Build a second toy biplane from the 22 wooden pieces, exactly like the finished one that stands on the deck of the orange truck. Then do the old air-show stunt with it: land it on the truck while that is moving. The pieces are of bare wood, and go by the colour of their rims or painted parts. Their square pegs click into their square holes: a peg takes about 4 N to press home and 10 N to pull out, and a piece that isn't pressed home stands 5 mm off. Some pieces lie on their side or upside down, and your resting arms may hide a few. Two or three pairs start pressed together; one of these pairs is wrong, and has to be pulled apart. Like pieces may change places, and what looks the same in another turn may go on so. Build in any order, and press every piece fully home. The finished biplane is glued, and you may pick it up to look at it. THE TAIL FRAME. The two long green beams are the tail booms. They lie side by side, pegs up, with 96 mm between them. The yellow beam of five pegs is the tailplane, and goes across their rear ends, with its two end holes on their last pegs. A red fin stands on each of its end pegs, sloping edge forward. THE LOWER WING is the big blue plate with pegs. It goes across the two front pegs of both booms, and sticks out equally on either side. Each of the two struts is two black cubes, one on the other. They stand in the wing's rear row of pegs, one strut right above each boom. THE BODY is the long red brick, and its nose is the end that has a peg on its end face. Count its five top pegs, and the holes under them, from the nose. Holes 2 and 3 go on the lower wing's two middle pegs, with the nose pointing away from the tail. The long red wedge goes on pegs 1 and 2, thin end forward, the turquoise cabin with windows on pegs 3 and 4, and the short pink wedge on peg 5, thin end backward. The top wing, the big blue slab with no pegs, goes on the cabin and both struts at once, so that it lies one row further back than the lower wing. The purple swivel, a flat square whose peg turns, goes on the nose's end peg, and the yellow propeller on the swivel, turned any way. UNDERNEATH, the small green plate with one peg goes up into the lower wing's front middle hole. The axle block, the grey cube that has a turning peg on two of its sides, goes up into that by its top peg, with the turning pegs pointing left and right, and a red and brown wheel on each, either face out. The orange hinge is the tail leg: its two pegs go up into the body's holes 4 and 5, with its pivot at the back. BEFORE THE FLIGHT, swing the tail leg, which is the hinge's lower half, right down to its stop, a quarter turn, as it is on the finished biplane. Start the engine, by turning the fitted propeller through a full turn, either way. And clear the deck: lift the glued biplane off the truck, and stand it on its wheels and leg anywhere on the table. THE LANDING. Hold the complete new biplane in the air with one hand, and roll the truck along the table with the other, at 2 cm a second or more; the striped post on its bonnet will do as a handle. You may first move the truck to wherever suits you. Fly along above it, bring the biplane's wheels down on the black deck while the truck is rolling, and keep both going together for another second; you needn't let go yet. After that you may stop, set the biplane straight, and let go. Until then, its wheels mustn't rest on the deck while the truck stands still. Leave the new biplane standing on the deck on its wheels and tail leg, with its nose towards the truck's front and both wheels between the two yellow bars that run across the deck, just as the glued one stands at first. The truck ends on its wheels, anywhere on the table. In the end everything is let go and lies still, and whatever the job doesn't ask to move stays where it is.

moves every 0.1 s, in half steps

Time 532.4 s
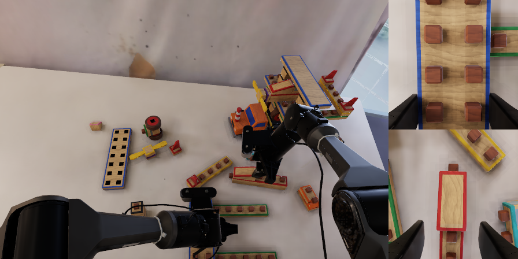C553 R540660342474597502515502599049 L503672303501596527600499500063

L499508496
L497508496
L497506496
L497506496
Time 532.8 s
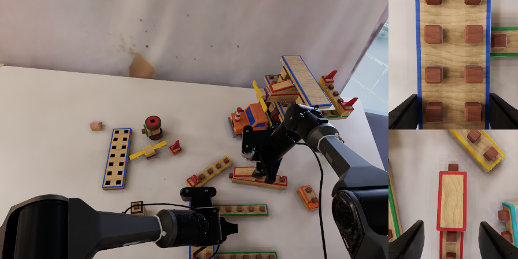C553 R540660342474597502515502599049 L503672303501597526600499500063

L497506496
L497506496
L497506496
L498506498
L499482492500500500490
L500458484502500500490
L501440464506500499490
L500422443510502501490
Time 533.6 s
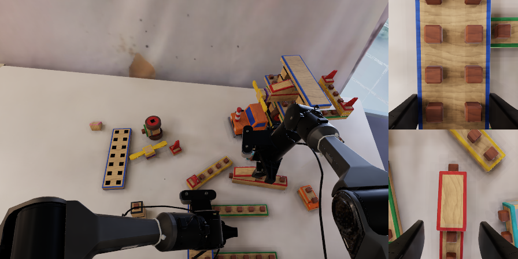C553 R540660342474597502515502599049 L502670298498597525600502501063

L504414443512500496490
L505416449511500494490
L503436475511500494490
L503452495511500494490
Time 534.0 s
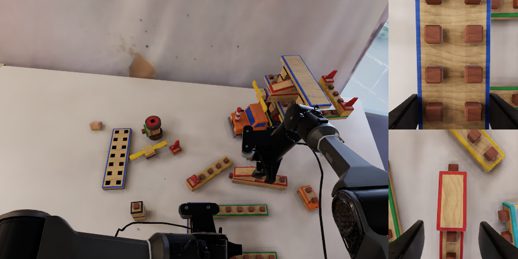C553 R540660342474597502515502599049 L502662289497596527600503501063

L505462509509500495490
L508466511509500493490
L508466511509502493490
L508468511509502493490
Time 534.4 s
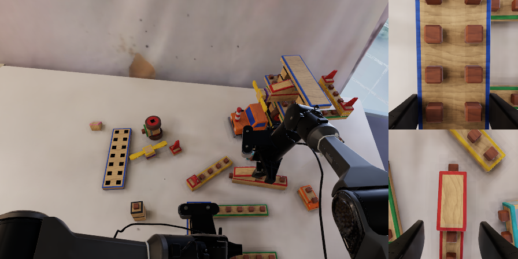C553 R540660342474597502515502599049 L502661289497596528600502501063

L507474509507502495490
L505484505
L502492502
hold
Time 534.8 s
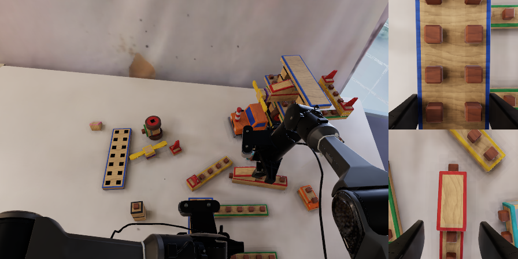C553 R540660342474597502515502599049 L502658291500595531600500500063

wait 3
L502508518
L503518536
L503526550
L503532552
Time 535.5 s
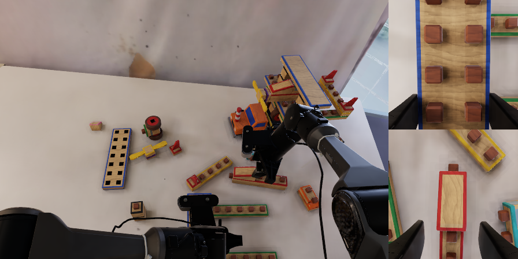C553 R540660342474597502515502599049 L502659295499595531600501502063

L504532546
L503528538
L503522524
L502524518
